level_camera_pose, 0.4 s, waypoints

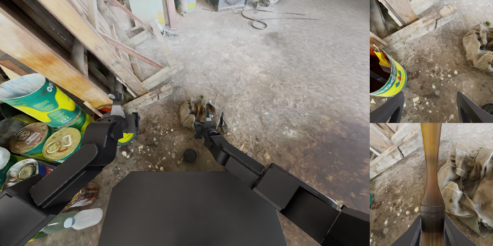R 65 566 325, -36 48 80, 92 30 24, 24. L -214 422 271, 2 69 73, 100 -1 -3, 59. Base. Camera 785, 0 86 50, 100 0 0
R516641331464548580592530524024 L446606318502569573600499497059 B500500500

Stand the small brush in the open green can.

R511636330450535579587519546000 L464597321529570565594493467060
